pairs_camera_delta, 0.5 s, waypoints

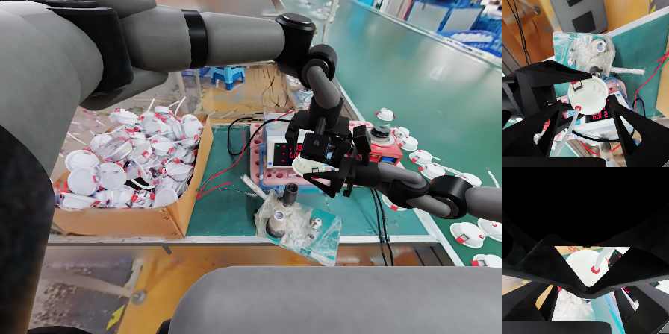R 144 -3 484, -92 -15 35, 36 -67 65, 74. L 140 -26 464, 1 71 70, -93 -25 26, 79. Base. Camera 556, 0 -70 -72

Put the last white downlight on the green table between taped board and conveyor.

R: position x=+36 y=+10 z=-4 rotation rx=-0.4 ry=+1.3 rz=+1.3 grip=-20 | L: position x=-7 y=-18 z=-11 rotation rx=+0.7 ry=-0.2 rz=+0.3 grip=+1 | base forward=+0 left=+0 turn_left=+0.0
